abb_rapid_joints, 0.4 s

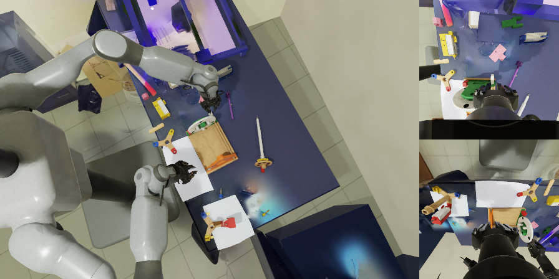R joints 29 38 -81 123 -46 10 -66, 467 -129 174, 49 5 -87, -11 99 -1, 18. L joints -29 -74 93 -49 136 -27 -56, 639 115 99, 3 -10 -99, 99 13 2, 23. Camera 461 -308 1344, 9 23 -97, 93 -36 0
T_ROB_R: MoveAbsJ [29.5,38.0,-81.0,122.5,-45.7,10.3,-65.8], vmax, fine, tool0;
T_ROB_R: g_MoveTo 17.9;
T_ROB_L: MoveAbsJ [-28.8,-73.9,93.3,-48.7,135.8,-27.2,-56.4], vmax, fine, tool0;
T_ROB_L: g_MoveTo 23.0;

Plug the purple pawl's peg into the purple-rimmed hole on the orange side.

T_ROB_R: g_MoveTo 17.5;
T_ROB_L: MoveAbsJ [-25.0,-62.8,85.6,-57.6,128.8,-30.1,-39.5], vmax, fine, tool0;
T_ROB_L: g_MoveTo 27.8;
